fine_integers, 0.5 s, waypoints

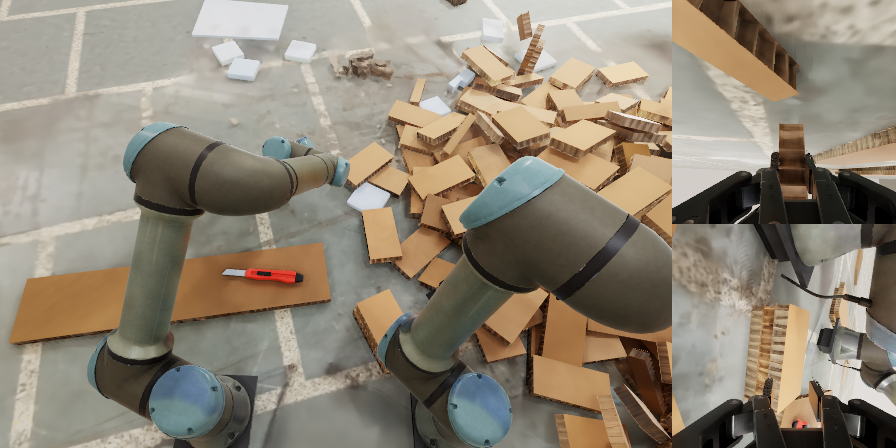R 270 -243 132, -38 78 -50, -32 39 86, 39. L 594 357 76, -25 86 -45, -95 -30 -5, 26. Camera -82 3 1031, 52 0 -85, 3 -100 1
26991,-24322,13178,7294,-24748,-14698,3914,59395,35735,7579,-18201,12932,10712,2641

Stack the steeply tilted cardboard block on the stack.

34636,-35271,20715,10509,-25194,-14493,3885,51328,24119,10518,-18851,5638,11312,0
